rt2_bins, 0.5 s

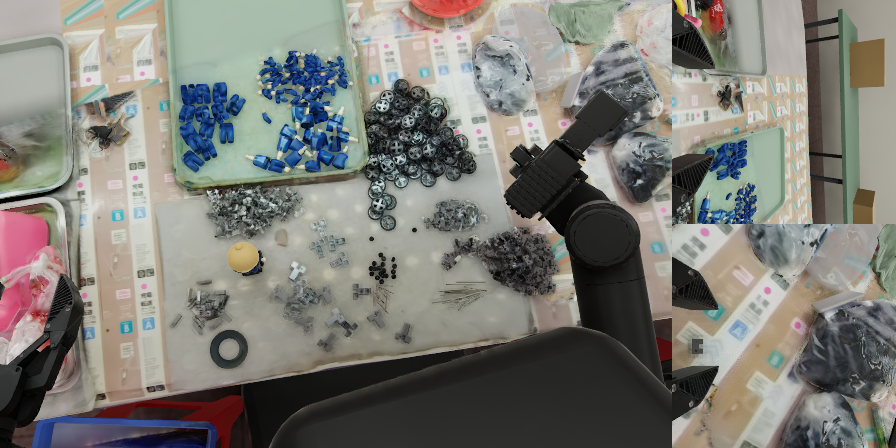R 361 -356 46, 30 -40 -87, -81 -58 -1, 52. L 291 363 268, 92 -15 -37, -16 -99 0, 78. Camera 157 35 853, 22 -4 -97, -20 -98 0

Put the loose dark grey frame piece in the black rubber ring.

0 128 128 123 128 128 128 132 128 128 128 128 128 128 70
